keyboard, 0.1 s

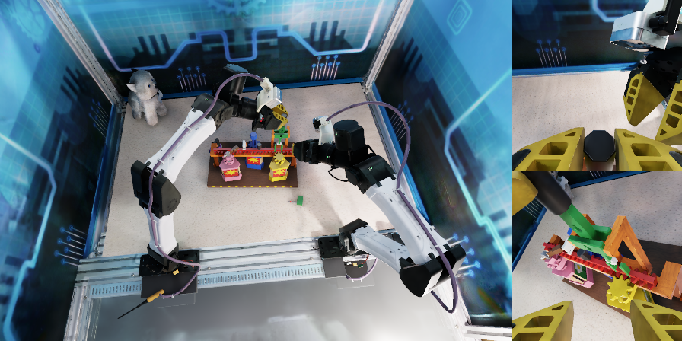R 117 705 451, -65 51 57, 76 48 44, 35. L 69 644 510, 94 35 -3, -2 -2 -100, 17. Camera 982, -2 89 47, 100 2 0

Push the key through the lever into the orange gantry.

L> f2 x2
